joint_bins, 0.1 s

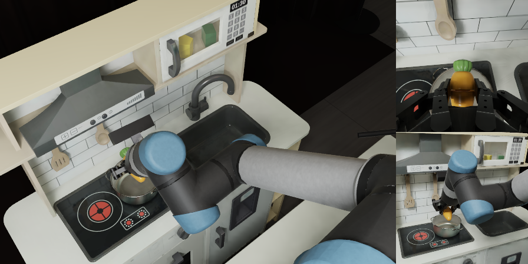R joints -177 -99 138 -165 -94 6, 459 136 97, 59 -5 -81, -8 -100 0, 35. Camera -91 380 914, 50 -40 -77, -62 -78 0

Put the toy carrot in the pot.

128 131 129 124 128 128 0
